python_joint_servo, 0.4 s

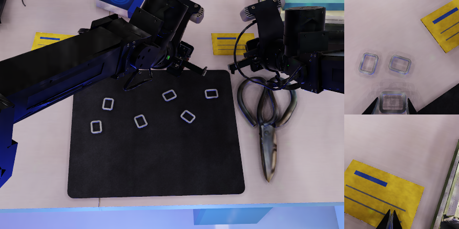R joints 4 117 66 9 -12 -12, 507 -222 13, 67 28 -69, 38 -93 0, 0. L joints -38 136 108 -22 -6 -3, 481 -64 32, 51 -33 -79, -54 -84 0, 24. Camera 4 -7 703, 46 -7 -89, -4 -100 5
right.servo_j([0.078, 2.044, 1.151, 0.157, -0.211, -0.217])
right.gripper.move(0.000)
left.servo_j([-0.670, 2.377, 1.890, -0.389, -0.098, -0.053])
left.gripper.move(0.024)

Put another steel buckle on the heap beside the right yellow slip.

right.servo_j([0.079, 2.051, 1.148, 0.132, -0.201, -0.213])
left.servo_j([-0.661, 2.424, 1.934, -0.393, -0.121, -0.085])
left.gripper.move(0.000)
